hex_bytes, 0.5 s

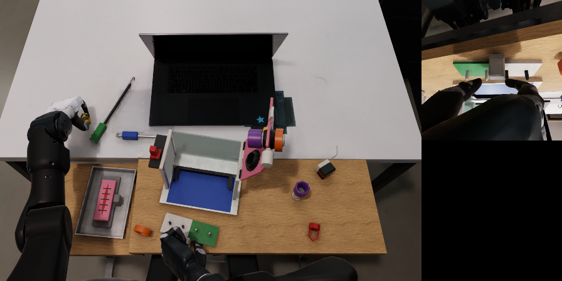R -55 837 177, 22 74 63, -95 2 31, 32, tips 10 91 163, 11 145 178, -5 101 117, -19 108 113, -38 117 110. L -348 850 513, 26 96 2, -16 2 99, 24, tips 11 104 158, 11 154 161, 26 112 111, 34 109 111, 57 108 108. Camera 880, 0 88 47, 100 0 0

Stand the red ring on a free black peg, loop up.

63C5BC8A071E7F0A2F5F680080080080381B804800800800800800800800800800800800800800800800FFF800800800800800800800800800800800800800800800
